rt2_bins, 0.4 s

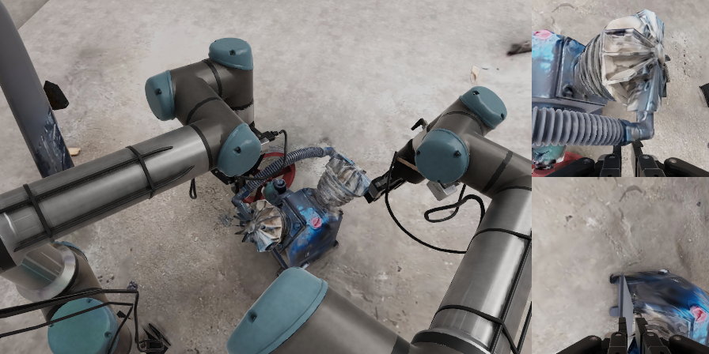R 557 -71 231, -23 33 -92, -87 36 35, 13. L 406 184 243, -24 -16 -96, -91 38 17, 14. Camera 37 -134 1011, 46 31 -83, 55 -83 0

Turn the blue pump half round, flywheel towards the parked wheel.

0 131 130 128 128 128 135 216 125 127 128 129 127 133 218
